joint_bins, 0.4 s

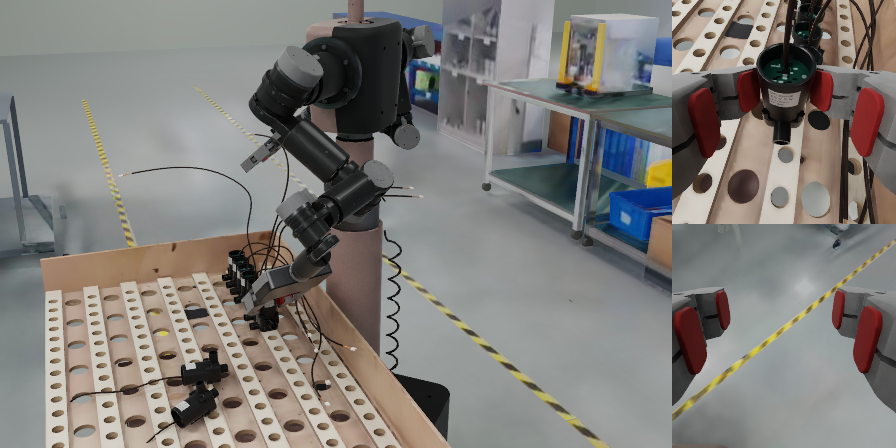R joints -103 88 -120 132 -26 -74 -158, 536 -405 193, 76 1 -65, 2 -100 1, 106. L joints -38 -94 17 -98 -95 104 111, 57 404 110, 60 -51 -62, -62 -78 3, 40. Torso joints 79. Base. Camera -729 1817 896, 37 -86 -34, -92 -40 0

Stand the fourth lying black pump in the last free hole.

128 128 128 128 128 128 128 255 129 118 127 119 131 128 144 96 128 128 128 128
